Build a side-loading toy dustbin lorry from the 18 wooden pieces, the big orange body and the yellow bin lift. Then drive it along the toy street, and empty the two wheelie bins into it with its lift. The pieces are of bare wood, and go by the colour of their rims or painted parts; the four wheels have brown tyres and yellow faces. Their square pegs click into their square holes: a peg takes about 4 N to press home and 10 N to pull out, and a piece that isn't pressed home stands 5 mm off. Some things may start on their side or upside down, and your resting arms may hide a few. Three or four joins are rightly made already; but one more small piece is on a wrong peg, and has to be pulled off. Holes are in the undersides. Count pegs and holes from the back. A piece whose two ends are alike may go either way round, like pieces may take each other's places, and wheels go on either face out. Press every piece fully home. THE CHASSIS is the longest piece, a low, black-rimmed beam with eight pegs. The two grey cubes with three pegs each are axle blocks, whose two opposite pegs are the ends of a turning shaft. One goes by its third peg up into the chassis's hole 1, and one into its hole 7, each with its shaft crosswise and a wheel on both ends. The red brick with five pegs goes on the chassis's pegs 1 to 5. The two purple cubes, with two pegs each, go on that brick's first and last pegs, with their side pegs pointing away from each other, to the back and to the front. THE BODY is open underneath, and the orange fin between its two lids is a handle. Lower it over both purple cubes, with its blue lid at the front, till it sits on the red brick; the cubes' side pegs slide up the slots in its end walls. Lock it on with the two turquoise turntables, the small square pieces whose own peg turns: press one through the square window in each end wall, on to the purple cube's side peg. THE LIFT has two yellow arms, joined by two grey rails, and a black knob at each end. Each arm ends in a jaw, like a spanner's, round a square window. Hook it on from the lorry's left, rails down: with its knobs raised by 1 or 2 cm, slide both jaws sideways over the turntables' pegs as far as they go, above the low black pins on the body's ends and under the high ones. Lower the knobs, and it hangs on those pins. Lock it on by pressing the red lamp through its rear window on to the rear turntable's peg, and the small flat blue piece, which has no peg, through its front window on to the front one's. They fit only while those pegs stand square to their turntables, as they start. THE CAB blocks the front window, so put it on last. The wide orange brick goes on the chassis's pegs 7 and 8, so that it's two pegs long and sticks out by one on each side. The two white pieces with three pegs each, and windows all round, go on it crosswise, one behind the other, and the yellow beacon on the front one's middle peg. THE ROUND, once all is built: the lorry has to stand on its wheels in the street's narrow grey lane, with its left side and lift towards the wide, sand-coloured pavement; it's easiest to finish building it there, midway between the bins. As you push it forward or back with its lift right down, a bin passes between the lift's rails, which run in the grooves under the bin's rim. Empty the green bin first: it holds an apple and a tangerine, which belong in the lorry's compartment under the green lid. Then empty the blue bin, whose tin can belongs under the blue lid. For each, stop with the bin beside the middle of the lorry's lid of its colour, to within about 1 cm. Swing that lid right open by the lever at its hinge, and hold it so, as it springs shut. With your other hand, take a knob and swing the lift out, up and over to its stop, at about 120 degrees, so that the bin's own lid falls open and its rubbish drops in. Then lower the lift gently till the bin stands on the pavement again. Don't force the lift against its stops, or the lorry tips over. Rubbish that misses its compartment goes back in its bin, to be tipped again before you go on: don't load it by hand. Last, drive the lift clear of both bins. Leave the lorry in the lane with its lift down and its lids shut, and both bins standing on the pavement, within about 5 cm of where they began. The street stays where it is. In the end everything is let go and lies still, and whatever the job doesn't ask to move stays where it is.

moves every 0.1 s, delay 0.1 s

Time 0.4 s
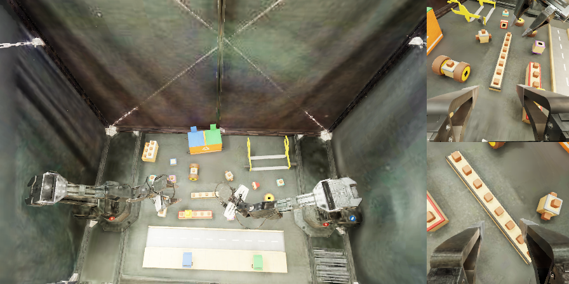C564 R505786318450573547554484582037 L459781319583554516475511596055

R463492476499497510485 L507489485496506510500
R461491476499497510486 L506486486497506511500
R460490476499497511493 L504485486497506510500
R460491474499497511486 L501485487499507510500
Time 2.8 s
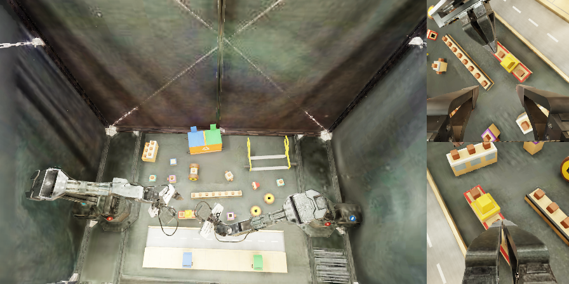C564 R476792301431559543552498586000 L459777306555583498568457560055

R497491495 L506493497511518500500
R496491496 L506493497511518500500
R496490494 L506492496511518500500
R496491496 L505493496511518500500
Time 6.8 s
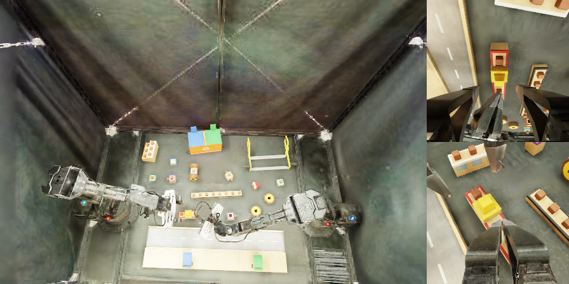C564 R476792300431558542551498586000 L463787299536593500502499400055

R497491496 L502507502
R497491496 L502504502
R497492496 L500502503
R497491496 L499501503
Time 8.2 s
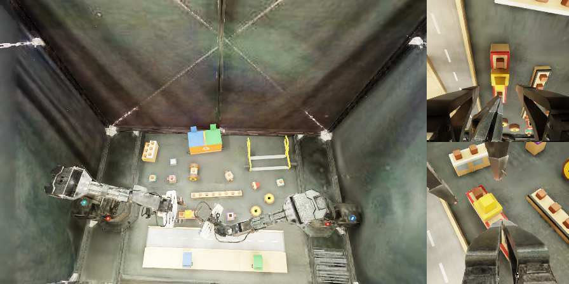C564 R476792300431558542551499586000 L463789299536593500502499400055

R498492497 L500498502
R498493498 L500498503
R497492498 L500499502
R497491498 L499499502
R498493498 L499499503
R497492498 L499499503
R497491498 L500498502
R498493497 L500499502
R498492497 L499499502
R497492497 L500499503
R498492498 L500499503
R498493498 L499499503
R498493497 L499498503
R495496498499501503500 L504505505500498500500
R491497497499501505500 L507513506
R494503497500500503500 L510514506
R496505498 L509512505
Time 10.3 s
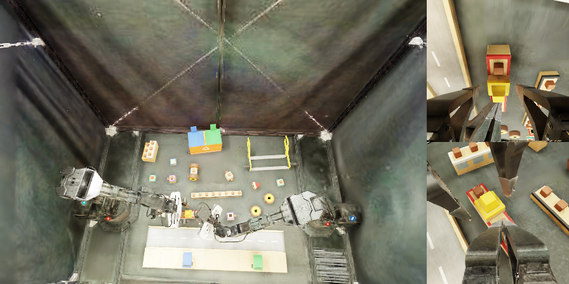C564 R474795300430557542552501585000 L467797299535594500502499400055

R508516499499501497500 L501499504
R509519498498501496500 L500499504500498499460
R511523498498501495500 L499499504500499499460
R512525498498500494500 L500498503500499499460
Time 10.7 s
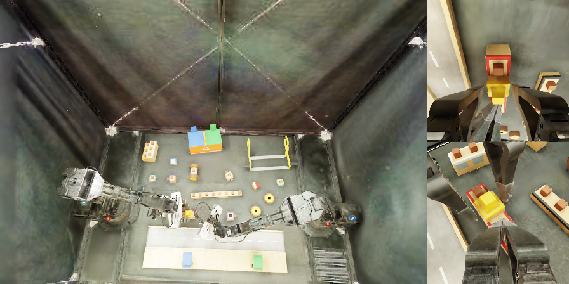C564 R474795300430557542553502585000 L468797300536593500503499400031

R512523498498501494500 L499498504500499500470
R513527497498500493500 L499499503500499500470
R515530497498500493500 L500498503500499499470
R515531498498501493500 L499499503
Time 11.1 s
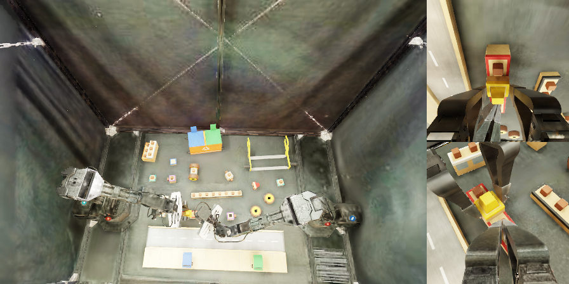C564 R474795300430558542553502585000 L468797300536593500503499400031

R516534499498501492500 L500498503
R516533499498501492500 L500498502
R516534498498501492500 L499498504
R517533498498501492500 L500498504
R516533499498501492500 L498499503
R516534498498501492500 L500498503
R516533498498501492500 L499499503
R516533498498501492500 L500499503
R516533498498501492500 L500498504
R516533499498501492500 L499498503
R516533498498500492500 L499499504
R516533498498501492500 L500498504
R516534498498501492500 L500498503
R516533499498501492500 L500499503
R516533499498501492500 L499498503
R516532498498501492500 L499499503
R516533498498501492500 L500498504
R516533498498501492500 L500497503
R516533497497501492500 L506492503500499497490
R516533497498501492500 L510486503500499495490
R516533498498501492500 L513484502499499494490
R516534498498501492500 L515481502499499493490
R516533499498501492500 L515477502500500493490
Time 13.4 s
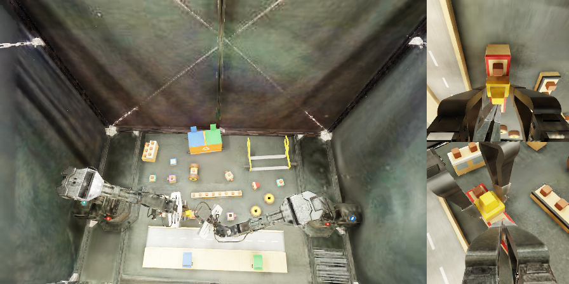C564 R474795300430558542553502585000 L468797300536593500503499400031

R516533498498500492500 L514473501500500493490
R516533498498501492500 L512468503500499494490
R516532498498501492500 L510464502500499495490
R516533497498500492500 L506465502500499497490
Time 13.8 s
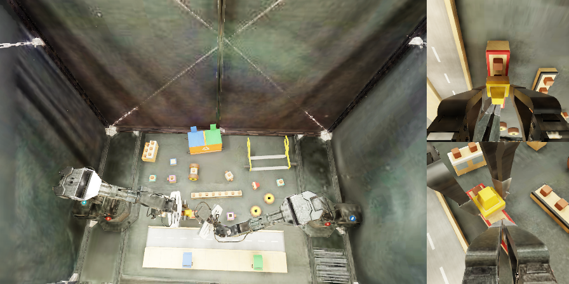C564 R474795300430558542553502585000 L469792300539592500503499400031

R516532497498501492500 L497471502500500501490
R516534498498501492500 L498480502
R516533499498501492500 L501487502
R517534498498501492500 L504488501
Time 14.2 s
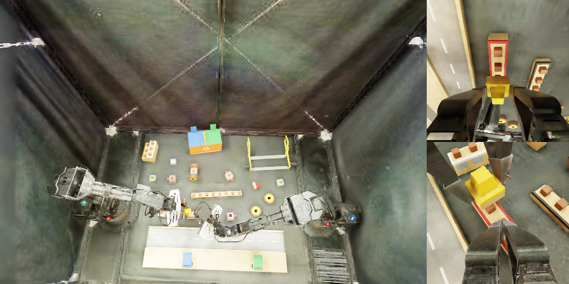C564 R474795300430558542553502585000 L467787300536593500503499400031

R516533498498501492500 L504490502
R516533498498501492500 L504491502
R516533498498500492500 L505491502
R516534498498501492500 L505491502
R516534498498501492500 L505491502
R517534498498501492500 L505491502
R516533499498501492500 L504491502
R516533498498501492500 L504492502
R517534499498501492500 L504492502
R516533499498501492500 L504491502
R516533499498501492500 L505491502
R516532498498501492500 L504491502
R516533498498501492500 L504491502
R516534497498501492500 L504492502
R516532497498500492500 L504491503
R516532499498501492500 L504491503
R517534499498501492500 L504491502
R516533499498501492500 L505491502
R516533499498501492500 L504491502
R516533498498501492500 L504492502
R516533498498500492500 L505491503
R516533498498500492500 L504491502
R512520499498501494500 L500495506500495499490
R507507498499500496500 L497497511500492499490
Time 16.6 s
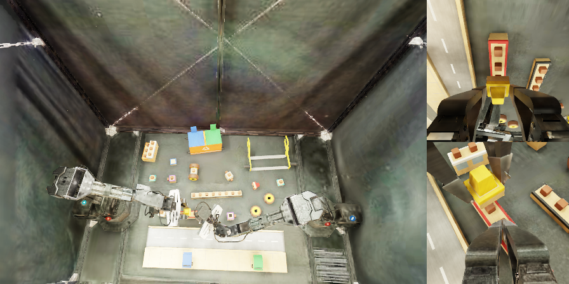C564 R475795300430558542553502585000 L467787300536593501504499400031

R505497496499500498500 L492501517500486499490
R502489498500500499500 L490503521500483498490
R499479498501499501500 L488505525500481499490
R495469500502499504500 L487505526501480499490
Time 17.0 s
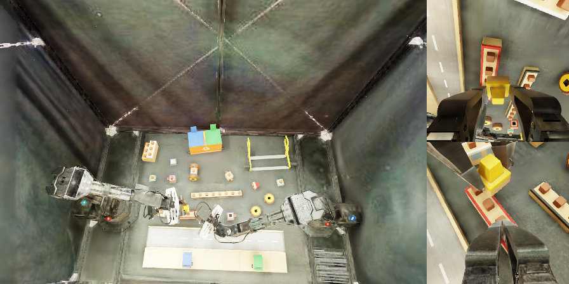C564 R476795299432560542553500585000 L464789306535593507523499403031

R501463503500501504514 L487505527501479499490
R509465505498502502506 L487505526501479499490
R524477507494504498505 L488505525501481499490
R536487509492506495500 L488505522501484500490
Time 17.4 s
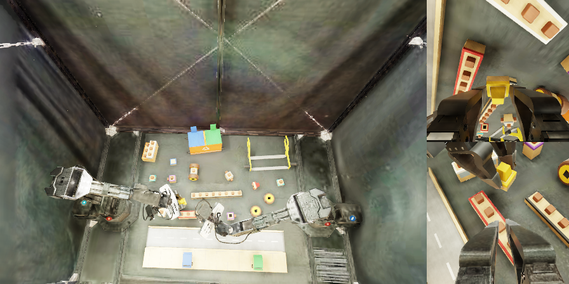C564 R478786300432560542554502584005 L460792314532593517548499412031

R539494510491507493500 L489505519501486500490
R540495510491507493508 L490505517500487500490
R541495512491507493507 L490505517500487501490
R543496512491507493500 L490506518500486501490
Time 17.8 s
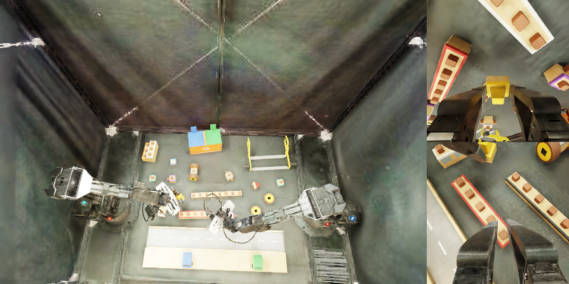C564 R492785303441570540560505580013 L457794319529593522561499421031

R543497512490507492507 L491509514501489500490
R543498511490508492507 L492513511501492500490
R543499510490508492500 L495514508500495500490
R542498509491507492507 L496514507500497501490
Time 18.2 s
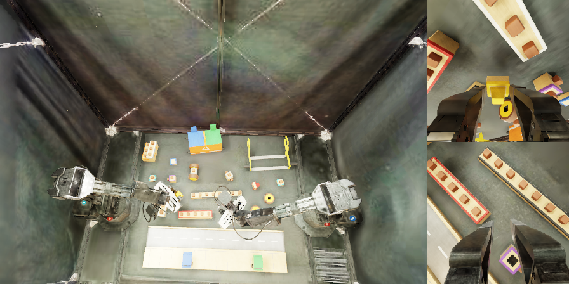C564 R506784306452580536568508573020 L454798322526593525569500428031

R544499510490507492507 L497513506
R543499510490507492500 L497512504
R543500510490507492507 L497512504
R543501509491508492507 L498509503
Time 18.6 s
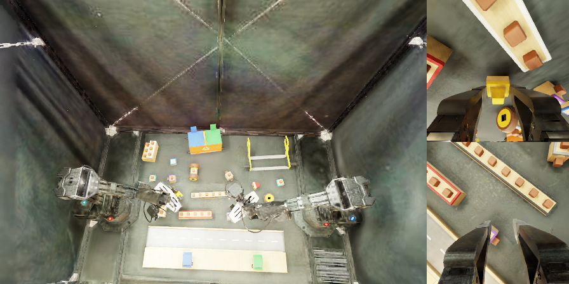C564 R521783309463588530574509567029 L454803323526593525570500428031

R543502509491508492500 L498508504
R543502508490507491507 L498504504
R544502510490507491507 L498501504
R544503509490507491500 L498500503
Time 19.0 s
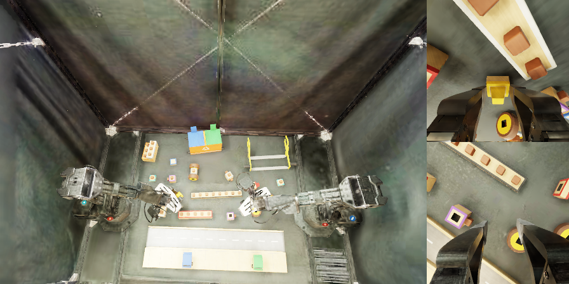C564 R536783312474594523580508559039 L454805323526593525570500428031

R544503508490508491507 L498500503501498500518
R544503508490507491507 L499500502501499500518
R544503508491507491500 L500499502501500500515
R543503508490507491507 L499499501
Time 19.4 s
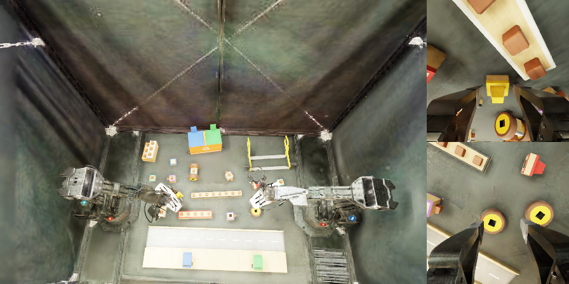C564 R551782315485598514586506551045 L454805323526593526571500429047

R543503507490507490506
R539503506491507491500 L498500501
R534504505492506492500 L498500502
R530503503492505493500
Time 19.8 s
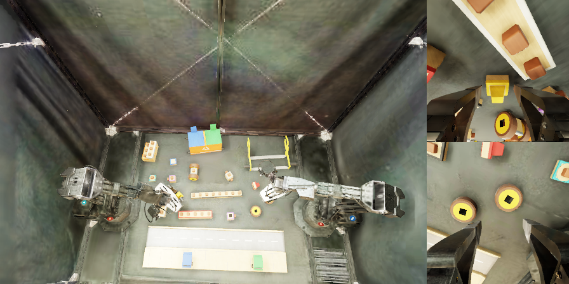C564 R564782318495600505590502544051 L454805323526593526571500429047

R520504502494503495500 L498487497500500499500
R510504499497501497500 L499474494
R504504498 L502473498498494499500
R503504498 L509477504496489499500
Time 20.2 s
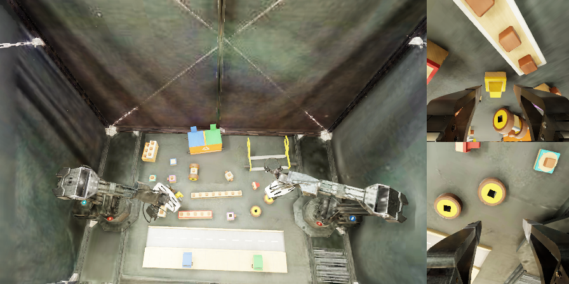C564 R569782319498600501591501541051 L453800323524593526573500431047

R502505498 L516481510495484499500
R502504498 L519484514494480499500
R501504498 L519487517494479500500
R501504498 L520487516494479499500
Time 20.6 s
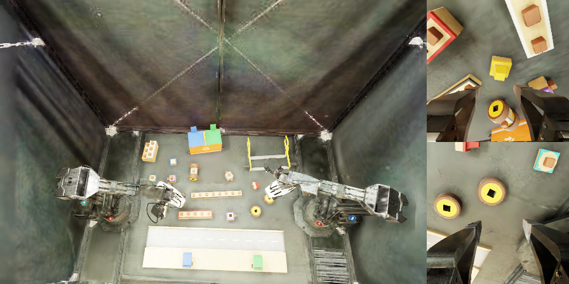C564 R569782319498600501591501541051 L457796326518595524585497448047

R502504498 L521487516494479499500
R502505498 L521486516494479499500
R501504498 L520487517493479499500
R501504498 L520486516493479499500
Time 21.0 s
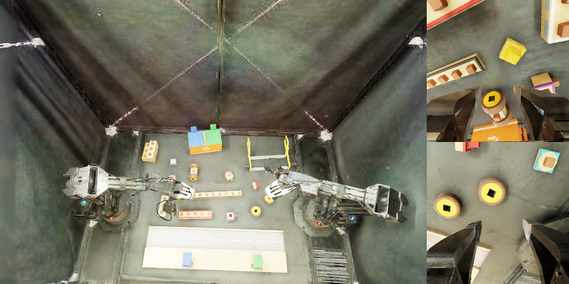C564 R569782319498600501591501541051 L463794331512597521596495471047

R502504499 L520486516493479499500
R501504498 L521486516494479499500
R501504498 L521486516494479499500
R501504498 L521485517494479499500
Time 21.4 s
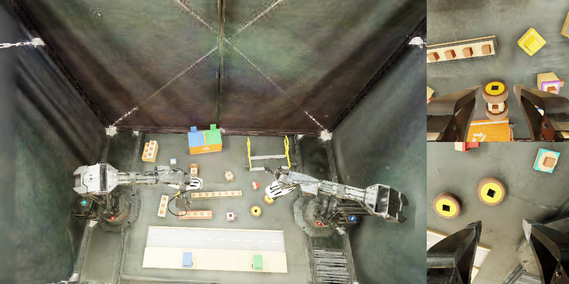C564 R569782319498600501591501541051 L469791336506599515600495497047

R500503498 L520485516494479499500
R501503499 L520484516494479498500
R501503498 L521483517494480498500
R501504499 L521483517494480498500
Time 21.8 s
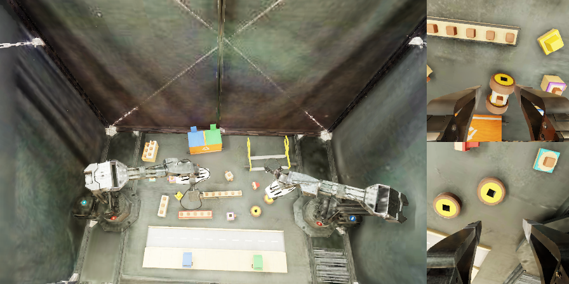C564 R569782319498600501591501541051 L475789340501600509597497523047

R501504498 L520483517494479499500
R500503499 L520483517494479498500
R500503499 L521484514494482498505
R501503499 L520487512496486498505
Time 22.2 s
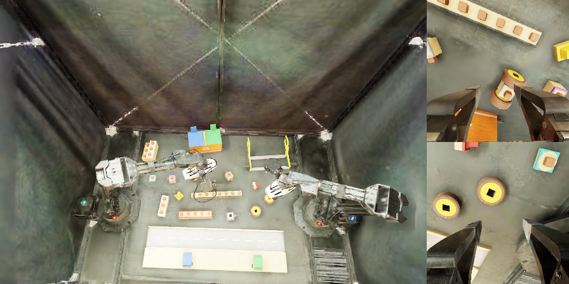C564 R569782319498600501591501541051 L482786345499600502589500546049

R501503498 L516488509497490498500
R501503498 L515490506499494497500
R501504498 L513492503499497497500
R500502499 L513492502500499497500
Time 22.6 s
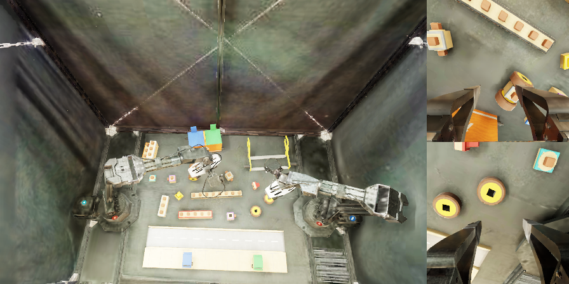C564 R569782319498600501591501541051 L486787347498600499585503553051

R501503499 L512493502500499497500
R500503499 L512492500500499497500
R500503499 L513492500500499497500
R500503498 L511490500501500497500
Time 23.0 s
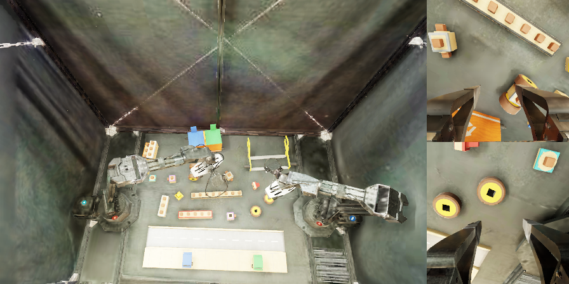C564 R569782319498600501591501541051 L488788347498600498584503554051

R500503499 L508489499501500497500
R500503499 L507488499500500496500
R501503498 L507488498500501496500
R501503499 L507487499501501497500
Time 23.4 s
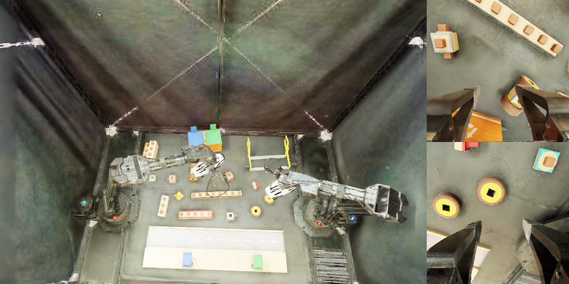C564 R569782319498600501591501541051 L489788347498600498584503555051

R501503499 L506488499501500497500
R501503499 L506488500501501497500
R501503499 L505488498500501497500
R501503498 L505488498500501497500
R501503499 L506488499501501497500
R501503499 L506488499501501497500
R500503499 L506488499501501497500
R501503498 L505488498501501497500
R501503498 L506488498500501497500
R501503498 L506488498500501497500
R501503499 L505488499501501497500
R500503499 L506488499501500497500
R501504498 L506487499501500496500
R501503498 L505488498500501497500
R500503499 L506488498501501497500
R500503499 L505488497501501497500
R500503498 L505488499501501497500
R500503498 L506487498500501497500
R501503499 L505488498500501497500
R501503498 L505489498500501497500
R501503498 L506487498501501496500
R500503498 L505488498501501497500
R501503498 L515491499501501497500
R500503499 L525493498501501497500
R500503499 L535495497501501497500
R501503499 L542495497501501496500
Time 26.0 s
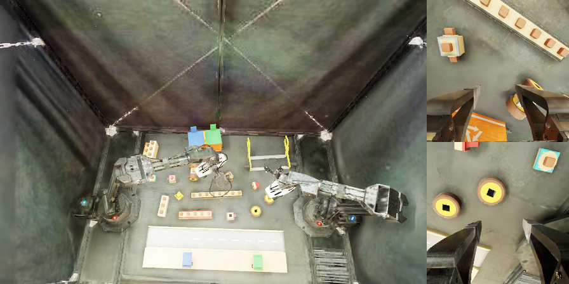C564 R569782319498600501591501541051 L494790348498600498584502555051

R501503498 L544496496501501496500
R500503499 L545495497501501496500
R501503498 L545494496501501496500
R501503498 L545493496501501496500
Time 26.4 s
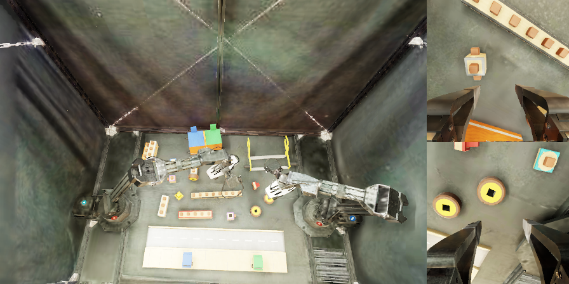C564 R569782319498600501591501541051 L508794347498600499584502554051

R500503499 L534498497501501496500
R500503499 L524501497501501496500
R501503498 L513502499501501496500
R500503499 L508501498501501497500
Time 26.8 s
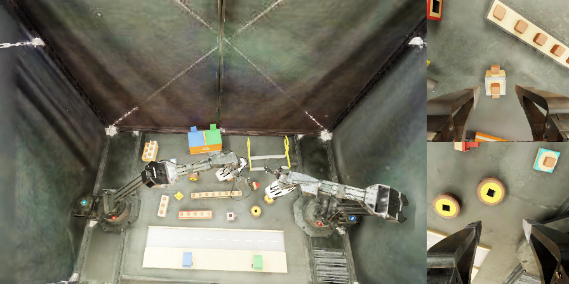C564 R569782319498600501591501541051 L516800347498600499584502554051

R501503499 L506499497501501497500
R501503498 L504502497
R500503499 L505495497500500497500
R500503499 L504491498500500497500
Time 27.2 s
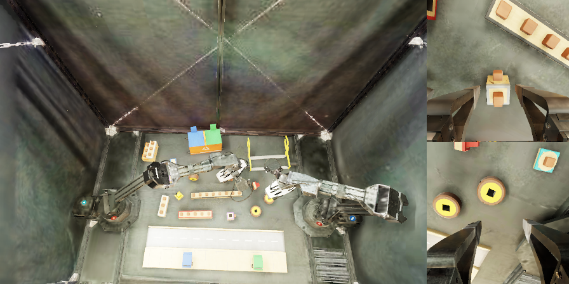C564 R569782319498600501591501541051 L516805347498600500584502554051

R501503498 L505487496500501497460
R501504498 L505485497500500496460
R500503499 L504485498501500497462
R501503498 L504485498500500497470
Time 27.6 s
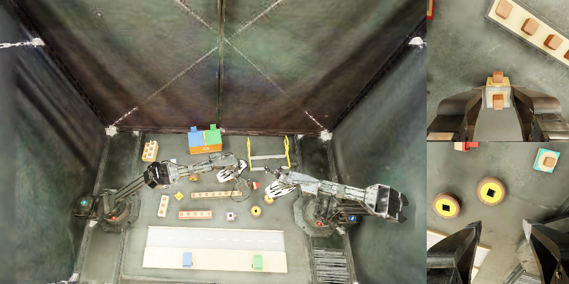C564 R569782319498600501591501541051 L516805347499600500584501554031

R500503498 L504487497500501497470
R500503498 L504486497500501497470
R500503498 L504486498500501497490
R500503498 L505486496500501497490
R501504499 L504486498500501497490
R501503498 L504485497
R500503499 L505485497500500497490
R501503499 L504485498500500497490
R500503499 L506470497501501496490
R501503498 L507456498501502495490
R496506499500499497500 L503452493503508494490
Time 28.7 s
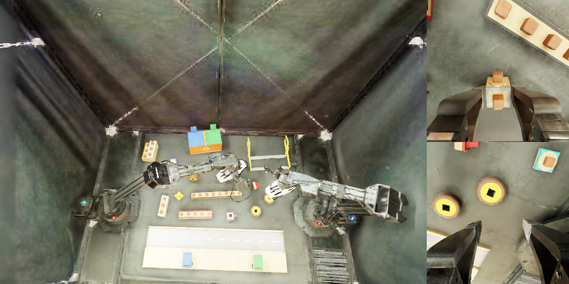C564 R569782319498600501591501541051 L515804347497600499584503554031

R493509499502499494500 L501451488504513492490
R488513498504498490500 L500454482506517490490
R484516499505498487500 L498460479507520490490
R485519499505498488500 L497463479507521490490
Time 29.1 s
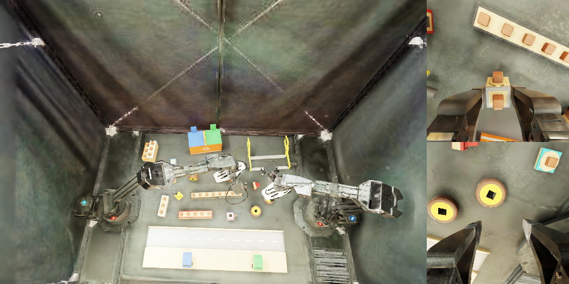C564 R567786318509599504590490543051 L513797343502600504593496538031

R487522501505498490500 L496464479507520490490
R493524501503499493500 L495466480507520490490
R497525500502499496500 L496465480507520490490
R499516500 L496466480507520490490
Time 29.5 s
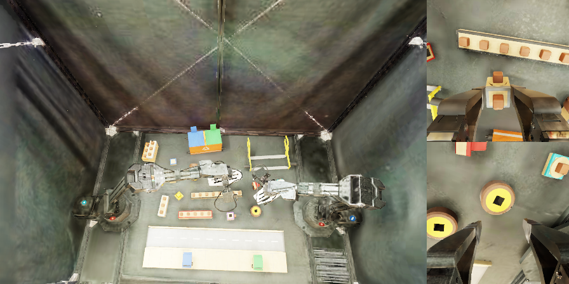C564 R564794318518598509588480544051 L510793336511599509598488513031

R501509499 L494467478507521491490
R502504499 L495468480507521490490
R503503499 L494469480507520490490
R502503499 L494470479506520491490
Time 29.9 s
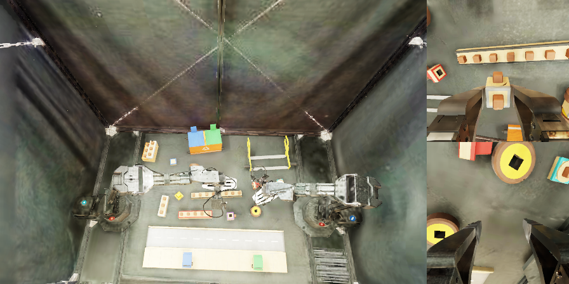C564 R564796318518598509587480544051 L507788330520597513597481487031

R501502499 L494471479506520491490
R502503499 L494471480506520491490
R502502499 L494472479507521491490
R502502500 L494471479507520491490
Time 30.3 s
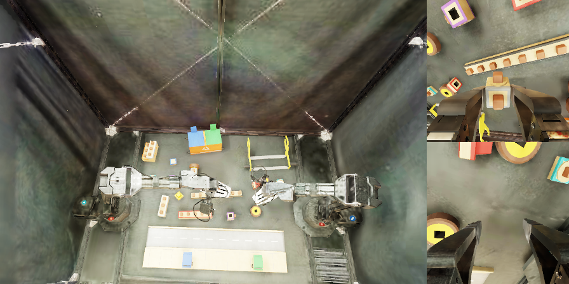C564 R564796318518598509587479544051 L504784324530594513590477462031

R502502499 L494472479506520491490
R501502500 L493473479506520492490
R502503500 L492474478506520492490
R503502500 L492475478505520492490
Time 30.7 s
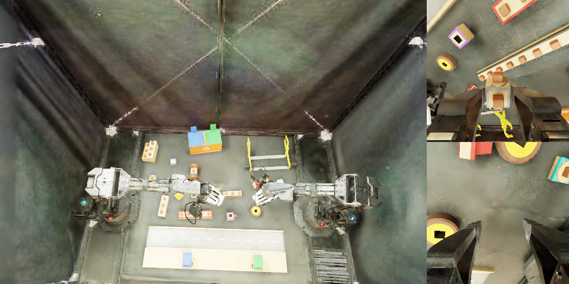C564 R564796318518598509587479544051 L501779318539591512576475439031

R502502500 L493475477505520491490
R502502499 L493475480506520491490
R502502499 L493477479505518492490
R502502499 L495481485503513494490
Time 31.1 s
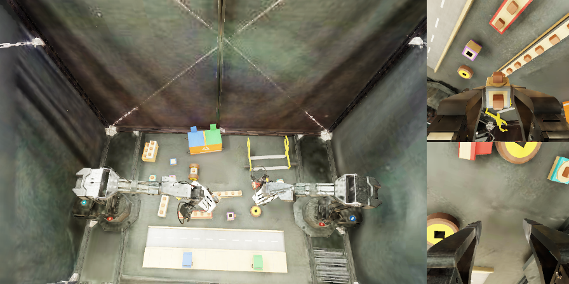C564 R564796318518598509587479544051 L498775311547588507557476421031

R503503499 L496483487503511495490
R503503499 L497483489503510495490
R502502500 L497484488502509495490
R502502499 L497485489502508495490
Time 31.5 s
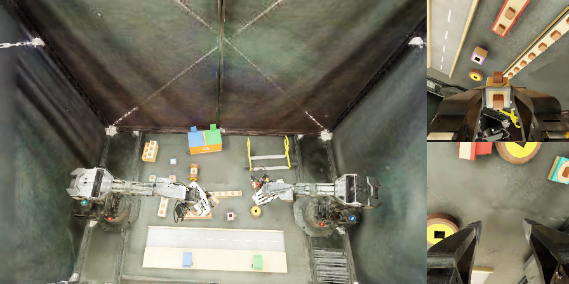C564 R564796318518598509587479544051 L497772308551586504546477414031

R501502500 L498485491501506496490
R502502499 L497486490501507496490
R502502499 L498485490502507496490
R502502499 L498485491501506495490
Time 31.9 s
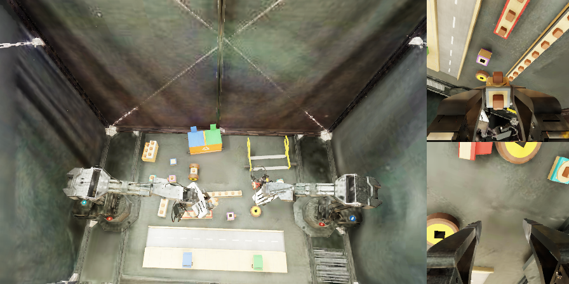C564 R564796318518598509587479544051 L496771306553585502539478411031

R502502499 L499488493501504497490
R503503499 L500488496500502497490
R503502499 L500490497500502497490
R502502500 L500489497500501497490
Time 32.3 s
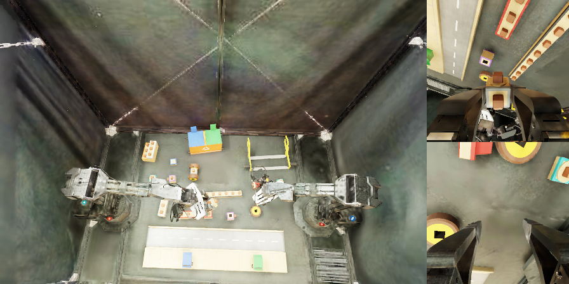C564 R564796318518598509587479544051 L495771305553585501536478409031

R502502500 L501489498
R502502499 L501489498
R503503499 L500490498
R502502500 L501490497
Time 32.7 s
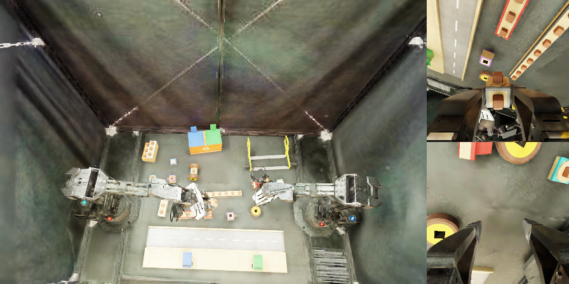C564 R564796318519598509588479544051 L495771305554584501536478409031

R503503499 L501489497
R502502499 L501489497
R502502499 L500490497
R503502500 L501489497
R503503499 L500490497
R502502499 L500490498
R503503499 L501490497
R502502499 L501489497
R502502499 L501490498
R502502499 L501489498
R502502499 L501488497
R502502500 L501489497
R503503499 L501490497
R502502499 L501490497
R502502499 L500490497
R502502499 L501489497
R502502499 L501489498
R500500504500504499500 L501489497
R498498509500508500500 L501488497
R497497515500514500500 L501489497
R495495519500518500500 L500490497
R495494521500520500500 L501490497
R494494522500520500500 L501489496
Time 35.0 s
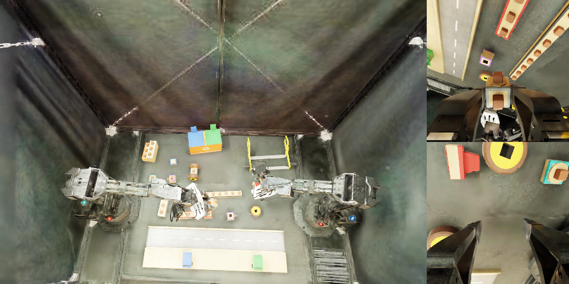C564 R563794324520598506594479527051 L495771305554584501536478409031

R494493522500521500500 L501489497
R494493522501521500500 L500489497
R495494522500521500500 L501490497
R495494523500521500500 L501491497
